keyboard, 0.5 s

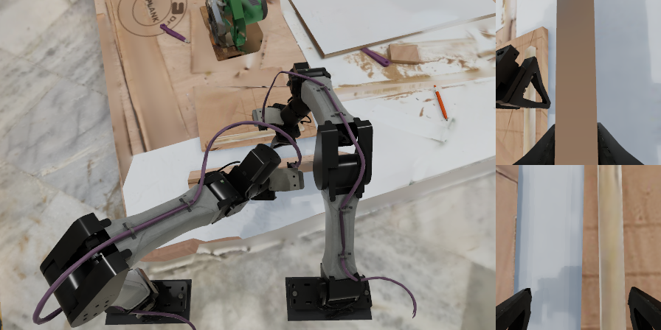R 62 780 432, -48 87 -11, -18 3 98, 69. L 61 699 283, 47 72 50, 12 51 -85, 22. Camera 829, -1 92 40, 100 1 0

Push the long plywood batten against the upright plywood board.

R> a3 f11 s1 x1 L> a1 x22
